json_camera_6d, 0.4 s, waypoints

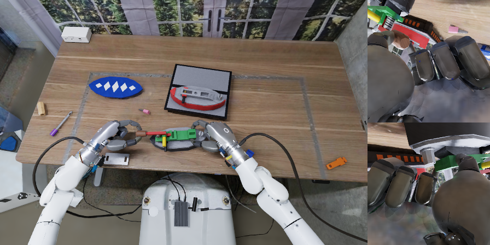R 39 48 841, -69 12 72, -12 96 -27, 37, tips -69 -141 228, -69 -190 229, -31 -144 132, -12 -150 119, 3 -158 114. L -168 44 808, 86 15 49, -8 -91 41, 23, tips -65 148 220, -65 181 221, -29 146 128, -12 151 120, 5 160 111. Camera 855, -2 -42 -91
{"right": {"position": [0.039, 0.048, 0.841], "rotation": [0.719, 0.270, 0.641, -0.118, 0.955, -0.270], "gripper": 0.037, "thumb": [-0.069, -0.141, 0.228], "index": [-0.069, -0.190, 0.229], "middle": [-0.031, -0.144, 0.132], "ring": [-0.012, -0.150, 0.119], "little": [0.003, -0.158, 0.114]}, "left": {"position": [-0.168, 0.044, 0.808], "rotation": [-0.506, 0.394, 0.768, -0.079, -0.907, 0.413], "gripper": 0.023, "thumb": [-0.065, 0.148, 0.220], "index": [-0.065, 0.181, 0.221], "middle": [-0.029, 0.146, 0.128], "ring": [-0.012, 0.151, 0.120], "little": [0.005, 0.160, 0.111]}}

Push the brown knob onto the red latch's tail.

{"right": {"position": [0.039, 0.048, 0.841], "rotation": [0.719, 0.270, 0.640, -0.118, 0.955, -0.270], "gripper": 0.001, "thumb": [-0.069, -0.141, 0.228], "index": [-0.069, -0.190, 0.229], "middle": [-0.031, -0.144, 0.132], "ring": [-0.012, -0.150, 0.120], "little": [0.003, -0.158, 0.114]}, "left": {"position": [-0.153, 0.044, 0.809], "rotation": [-0.505, 0.395, 0.767, -0.077, -0.906, 0.415], "gripper": 0.000, "thumb": [-0.065, 0.148, 0.220], "index": [-0.065, 0.181, 0.221], "middle": [-0.029, 0.146, 0.128], "ring": [-0.012, 0.151, 0.121], "little": [0.005, 0.160, 0.111]}}
